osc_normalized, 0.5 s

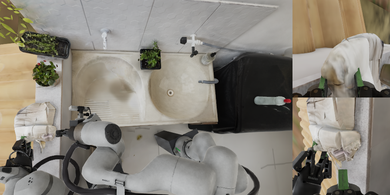R 397 328 361, 24 67 -70, -24 -66 -72, 0. L 432 531 255, 77 -1 -64, 63 -12 77, 38. Camera 351 62 1170, 7 -20 -98, -37 -92 16

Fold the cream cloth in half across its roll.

[0.000, 0.000, 0.000, 0.000, 0.000, 0.000, 0.99, -0.001, 0.002, -0.002, 0.000, 0.000, 0.000, 0.75]
